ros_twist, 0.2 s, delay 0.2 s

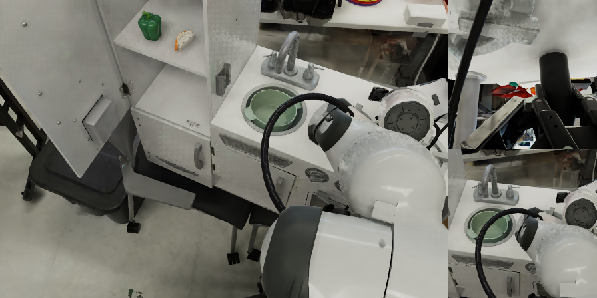R 681 -523 309, 56 -50 -66, 67 74 0, 30. Camera 207 12 1034, 51 -11 -86, -21 -98 0

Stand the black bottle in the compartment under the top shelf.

twist: {linear: {x: -0.021, y: 0.095, z: 0.169}, angular: {x: 0.00, y: 0.00, z: 0.00}}
gripper: {position: 0.001}
